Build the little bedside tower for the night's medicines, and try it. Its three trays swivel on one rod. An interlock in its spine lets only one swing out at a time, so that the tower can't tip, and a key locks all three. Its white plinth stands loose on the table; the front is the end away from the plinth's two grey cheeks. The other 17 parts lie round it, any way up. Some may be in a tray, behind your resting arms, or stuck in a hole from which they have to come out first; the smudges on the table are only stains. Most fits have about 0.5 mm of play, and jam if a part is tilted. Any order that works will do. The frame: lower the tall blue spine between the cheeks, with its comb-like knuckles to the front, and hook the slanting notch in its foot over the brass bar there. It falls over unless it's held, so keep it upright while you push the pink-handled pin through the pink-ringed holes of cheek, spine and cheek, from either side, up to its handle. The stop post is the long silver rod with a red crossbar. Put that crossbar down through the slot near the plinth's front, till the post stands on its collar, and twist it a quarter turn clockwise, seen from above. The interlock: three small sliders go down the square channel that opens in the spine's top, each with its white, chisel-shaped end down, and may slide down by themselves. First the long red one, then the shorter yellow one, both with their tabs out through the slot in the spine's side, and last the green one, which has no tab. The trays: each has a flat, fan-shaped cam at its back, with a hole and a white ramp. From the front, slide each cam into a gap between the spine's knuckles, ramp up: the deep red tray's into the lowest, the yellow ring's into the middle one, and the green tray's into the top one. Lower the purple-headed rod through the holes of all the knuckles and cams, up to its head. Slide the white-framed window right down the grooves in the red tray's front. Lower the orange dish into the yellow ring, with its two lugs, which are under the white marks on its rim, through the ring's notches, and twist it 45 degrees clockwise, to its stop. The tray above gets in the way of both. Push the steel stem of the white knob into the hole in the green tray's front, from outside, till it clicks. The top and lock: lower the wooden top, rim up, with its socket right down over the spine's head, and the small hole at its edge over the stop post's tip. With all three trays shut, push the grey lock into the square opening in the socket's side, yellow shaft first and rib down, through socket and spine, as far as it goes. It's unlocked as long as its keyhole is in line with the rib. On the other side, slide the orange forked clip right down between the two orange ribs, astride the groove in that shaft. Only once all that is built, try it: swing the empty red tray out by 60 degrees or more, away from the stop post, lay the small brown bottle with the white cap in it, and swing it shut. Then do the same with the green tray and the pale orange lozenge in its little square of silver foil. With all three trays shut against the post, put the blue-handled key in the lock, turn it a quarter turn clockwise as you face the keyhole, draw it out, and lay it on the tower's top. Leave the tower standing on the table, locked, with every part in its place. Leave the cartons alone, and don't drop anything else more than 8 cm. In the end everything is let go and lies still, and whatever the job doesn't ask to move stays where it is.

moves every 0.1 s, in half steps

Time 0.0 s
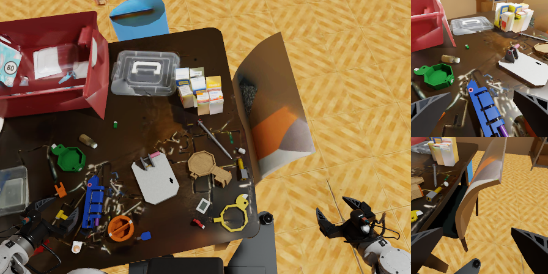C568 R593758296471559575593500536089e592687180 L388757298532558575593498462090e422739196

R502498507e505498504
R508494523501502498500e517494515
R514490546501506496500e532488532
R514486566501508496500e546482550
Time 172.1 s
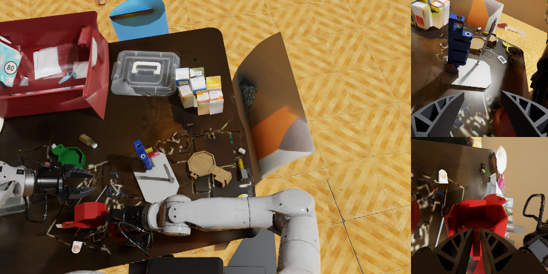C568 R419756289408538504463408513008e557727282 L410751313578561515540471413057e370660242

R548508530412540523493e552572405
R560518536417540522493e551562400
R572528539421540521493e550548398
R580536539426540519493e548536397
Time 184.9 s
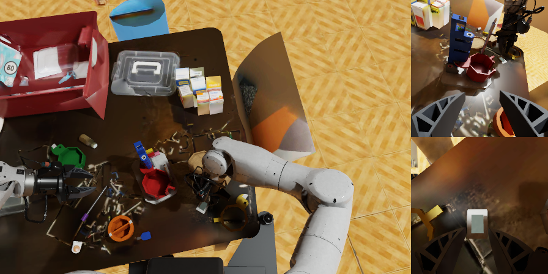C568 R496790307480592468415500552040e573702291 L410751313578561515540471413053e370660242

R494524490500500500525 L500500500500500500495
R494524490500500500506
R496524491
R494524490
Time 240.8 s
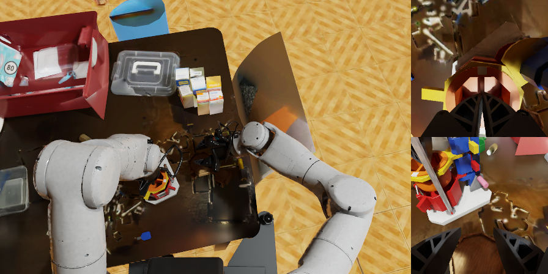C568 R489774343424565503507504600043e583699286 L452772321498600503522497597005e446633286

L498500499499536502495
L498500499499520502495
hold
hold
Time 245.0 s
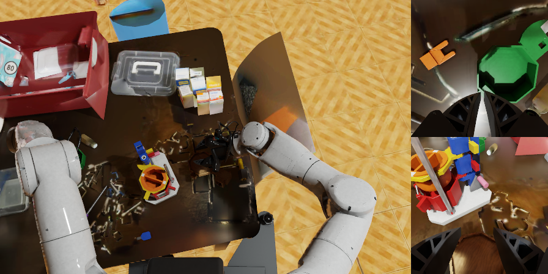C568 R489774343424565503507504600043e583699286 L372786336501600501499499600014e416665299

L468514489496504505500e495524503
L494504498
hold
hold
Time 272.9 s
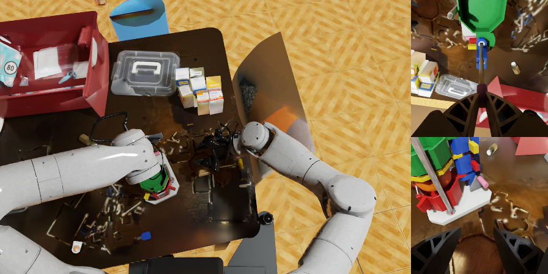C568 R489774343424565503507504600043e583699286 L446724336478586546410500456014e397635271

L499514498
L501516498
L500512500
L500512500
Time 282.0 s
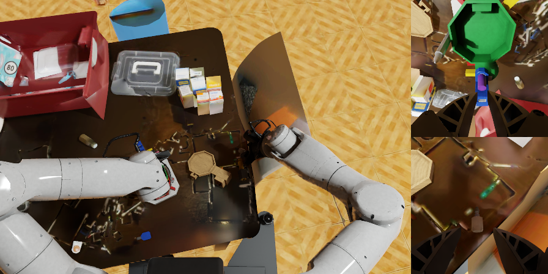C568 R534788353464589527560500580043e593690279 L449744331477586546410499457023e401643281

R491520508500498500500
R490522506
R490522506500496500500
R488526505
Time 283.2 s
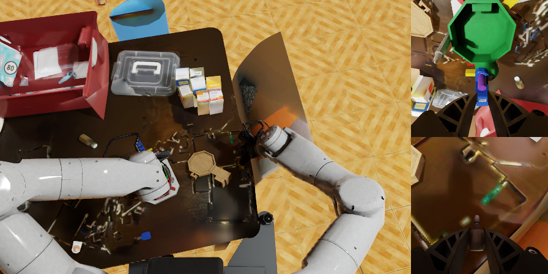C568 R530797356463589526557500582017e587694284 L449744331477586546410499457023e401643281

R498502499500500500483
R498502499500500500483
R498502499500500500483
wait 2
R499492498
R499482498
R500472500
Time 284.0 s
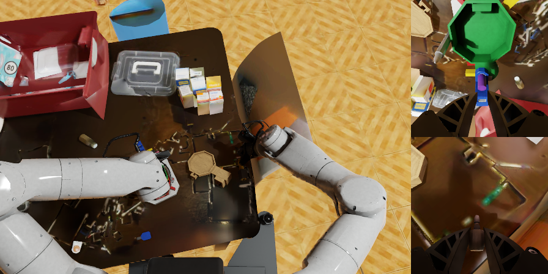C568 R530795355463589526557500582017e588693284 L449744331477586546410499457023e401643281

R499468502
R499468504
R499468502
R499466502
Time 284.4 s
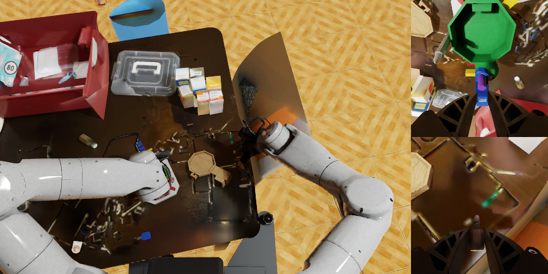C568 R530789356464589526557499582017e590690283 L449744331477586546410499457023e401643281

R499466502
R498466501
R498474499
R498484501
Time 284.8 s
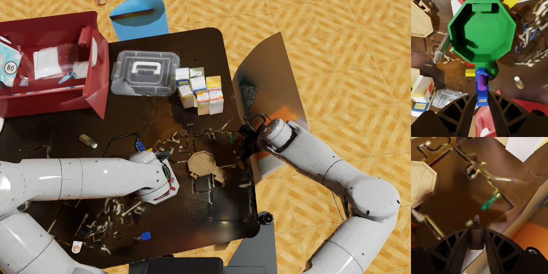C568 R530784356463589526557499582017e591688282 L449744331477586546410499457023e401643281

R500494500
hold
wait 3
L500502500498502499500e500500500
L499506496493506502500e500500500
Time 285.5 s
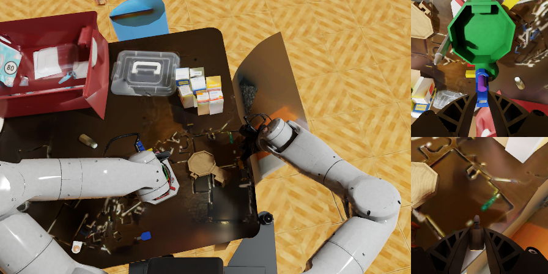C568 R530784356463589526557499582017e591688282 L449744331478587545409498459023e400643281

L500510494486510504500e499502502
L498514491480512505500e499504502
L499516489476516504500e499504502
L498516487474520505500e499504502
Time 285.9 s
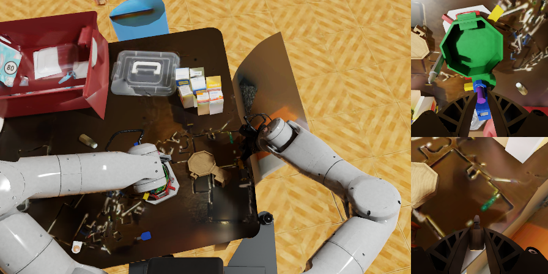C568 R530784356463589526557499582017e591688282 L449747328479592533405489471023e400644281

L498514485472520504500e499504502
L497512482472518503500e499504502
L498508485475518501500e499502502
L498506487479516500500e499502502
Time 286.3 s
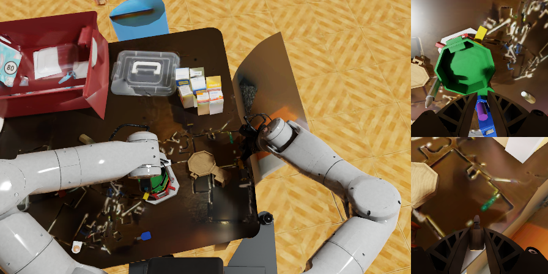C568 R530784356463589526557499582017e591688282 L449749324481597517402483488023e400644282

L496504491484512499500e498502501
L497504495490506499500e498502499
Le500502500
hold
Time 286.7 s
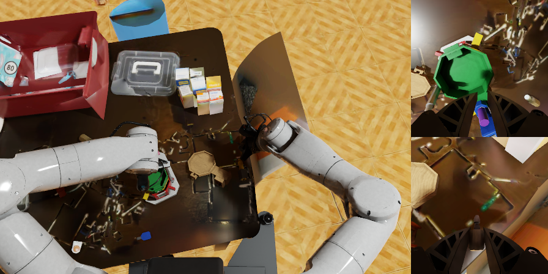C568 R530784356463589526557500582017e591688282 L448750323482598512402483494023e400645282

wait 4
R485504494501498504490e500504500
R443510473502496515490e501514498
R390516442504496528490e502528494
R345514408503498542490e503538488
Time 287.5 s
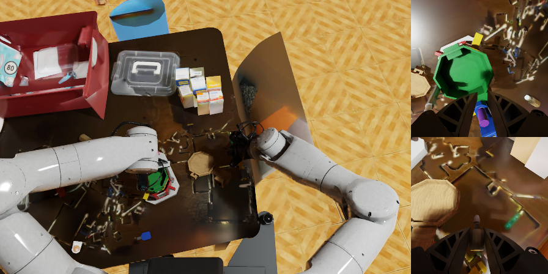C568 R514785349449582528555506583017e592692281 L448750323482598512402483493023e400645282

R323498383497504553490e502548484
R324476367491514560490e504552478
R342454361485526560490e505552474
R372442364474536555490e504552470
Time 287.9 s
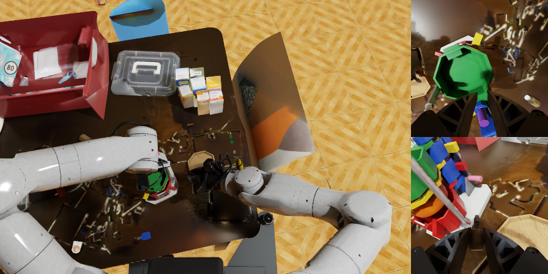C568 R480778324425556534560535572017e592701276 L448750323482598512402483493023e400645282

R406440371465540548490e505548468
R439446387462542539490e504542470
R465460403461538528490e504534472
R480472424465528519490e502526478
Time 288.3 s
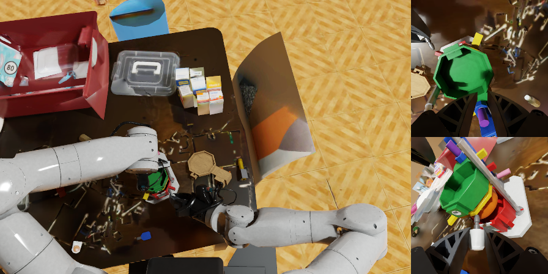C568 R469768303423547544563566540017e593709271 L448750323482598512402483494023e400645282

R492484454478516510490e502516486
R497494480493506504490e502506494
hold
hold
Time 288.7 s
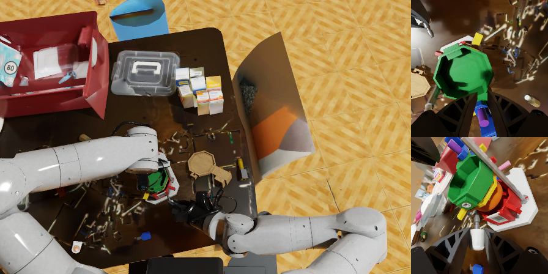C568 R468766299424547544563570533017e593711270 L448750323482598512402483494023e400645282

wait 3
R487498501e491510504
R462492502e474528511
R453488503e467532514
R472490503e481518507
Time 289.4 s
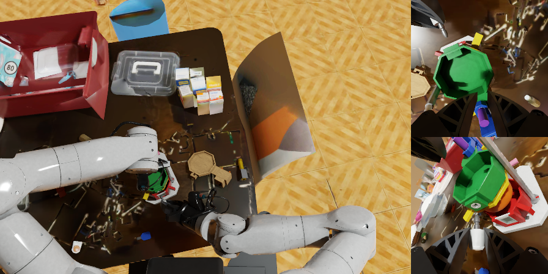C568 R462765299424547544563570533017e589715271 L448750323482598512402483494023e400645282

R493496504
hold
hold
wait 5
R501500502494496498490
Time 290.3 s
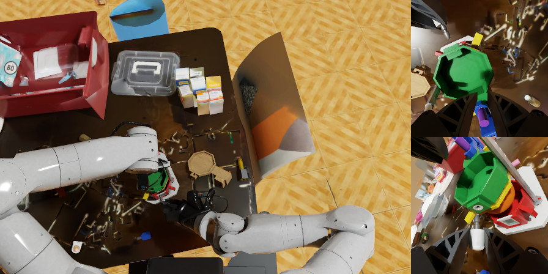C568 R462765299424548543563570533017e589715271 L448750323482598512402483494023e400645282

R503500505490492497490
R501494517
R499496518
R497498512
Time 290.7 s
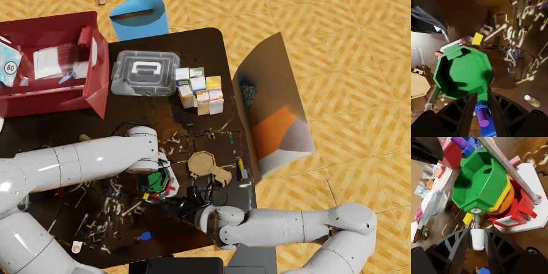C568 R462765301423550540563571532017e589714272 L448750323482598512402483494023e400645282

R495498509
R496498507
R496498507
R496498507
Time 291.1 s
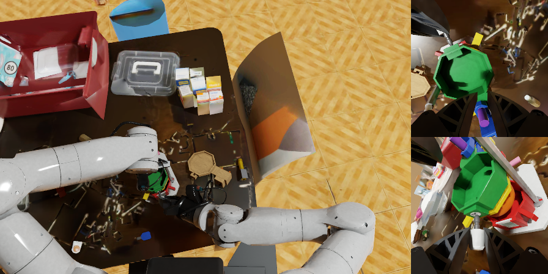C568 R461765302423550539563571532017e588714273 L448750323482598512402483494023e400645282

R497496510
R496496513
R499496512
R499496512
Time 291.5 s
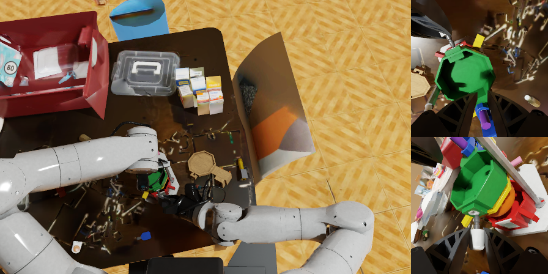C568 R460765303423551539563571532017e588714274 L448750323482598512402483494023e400645282

R498496514
R498496514
R498496514
R498496516
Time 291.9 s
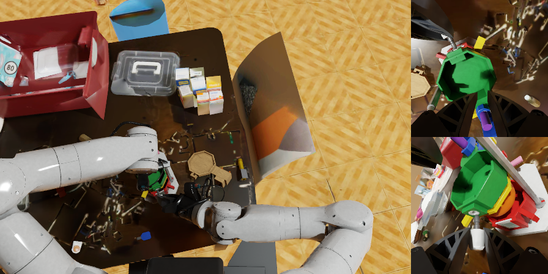C568 R460765304423551539563571532017e587714274 L448750323482598512402483494023e400645282

R499496516
R500496515
R499496516
R498496516
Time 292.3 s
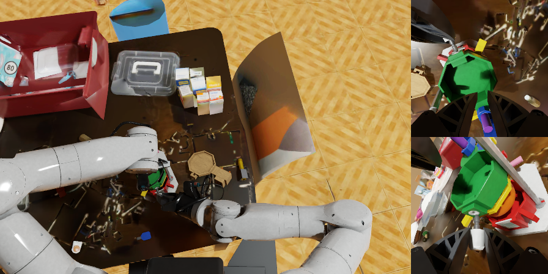C568 R459765305423551539563571532017e587714275 L448750323482598512402483494023e400645282

R498496516
R500496515
R502496513
R501496511
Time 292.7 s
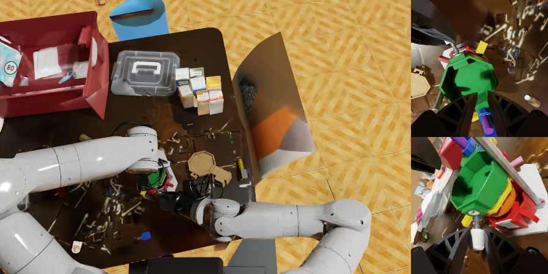C568 R459765306423551539563571532017e586714275 L448750323482598512402483494023e400645282

R502498509
R502498509
R501496511
R503496511
R504498509
R502498509
R502498509
R504498509
R504498509
R502498509
R502498507
R503498503
hold
R502500499500500500490
R501500496
R501500496
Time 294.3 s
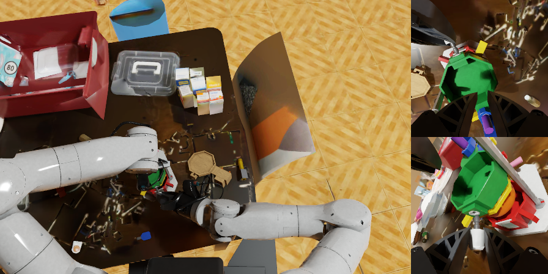C568 R459765305423550539563571532017e586714275 L448750323482598512402483494023e400645282

hold
hold
hold
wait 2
R502494501498502493490
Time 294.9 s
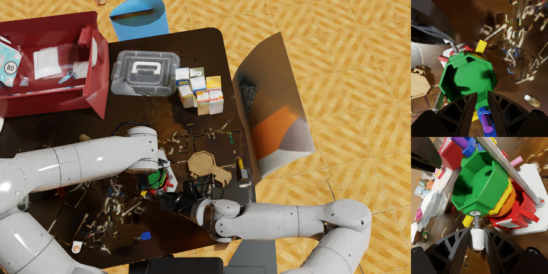C568 R460765305424552539564570531017e586714275 L448750323482598512402483494023e400645282

R502490501498506485490
R497486503501502490490
R494490500
R497498503
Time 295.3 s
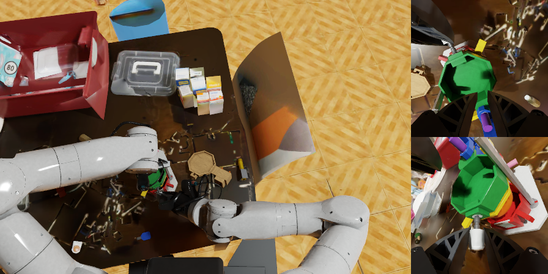C568 R460764305428556540568567530017e585714277 L448750323482598512402483494023e400645282

R496500505
R494498507
R494498507
R496498505
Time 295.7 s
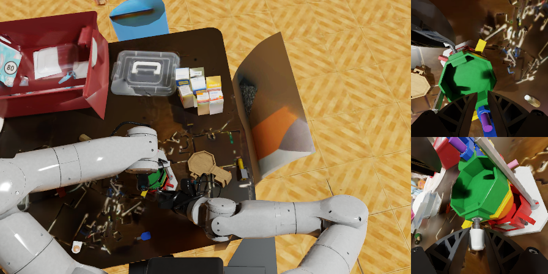C568 R459764306428556540568567530017e584714278 L448750323482598512402483494023e400645282

R496498507
R494498507
R494498507
R497498503
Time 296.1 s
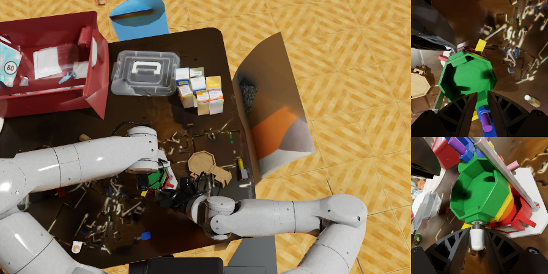C568 R459764308428556540568567530017e584714278 L448750323482598512402483494023e400645282

hold
hold
hold
R498500499505502504490
R500504500509504507490
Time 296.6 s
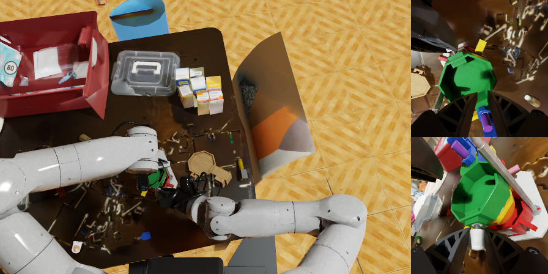C568 R458763308427553543567567531017e584714278 L448750323482598512402483494023e400645282

R501508498503502505490
R499506502
R498504506
R496500507
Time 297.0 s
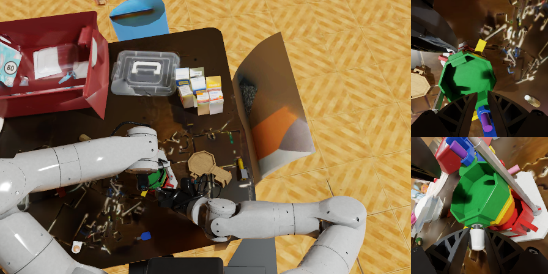C568 R458764309427552543567568531017e584715277 L448750323482598512402483494023e400645282

R496500507
R496500507
R496500505
R496498505
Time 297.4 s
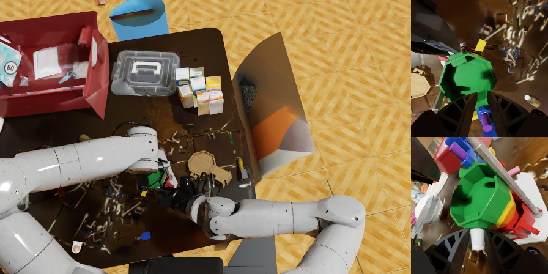C568 R458764310426552543567568531017e583715278 L448750323482598512402483494023e400645282

R499500504
hold
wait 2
R499500502500500500514
R499500502500500500510
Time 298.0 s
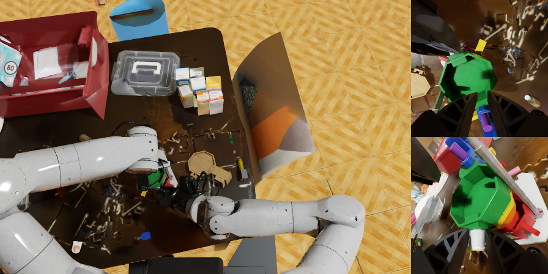C568 R457764310426552543566568531023e583715278 L448750323482598512402483494023e400645282

R499500502500500500507
hold
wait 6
R517488490e518486495
R550466471e549460481
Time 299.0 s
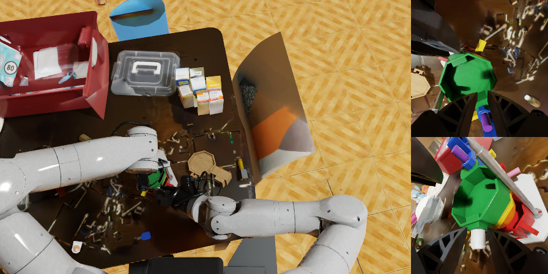C568 R460762309426552543566568532027e585713277 L448750323482598512402483494023e400645282

R560462465e557454475
R535480479e532474484
R510496493
hold
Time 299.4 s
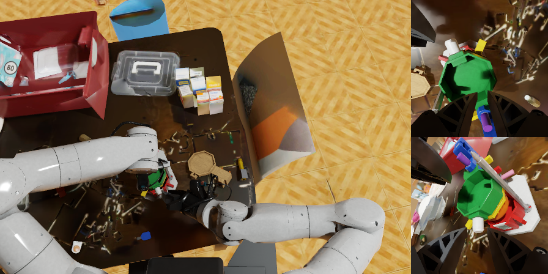C568 R466758305426552543566568532027e591708274 L448750323482598512402483494023e400645282

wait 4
R499500498503500503500e501500498
R492498485511496513500e504502493
R487494465520490524500e510502486
R494494442523486529500e513502483
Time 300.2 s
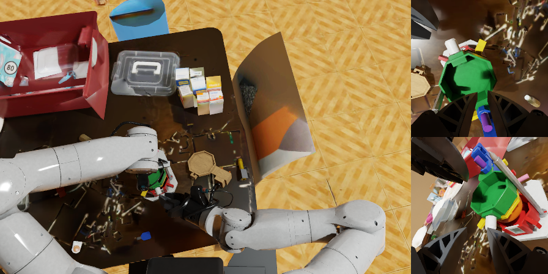C568 R463755301418536545555572543027e592708273 L448750323482598512402483494023e400645282

R499488423522480531500e516500482
R502486420520480526500e513502483
R506494443512488516500e508502488
R503502474504494507500e504502495
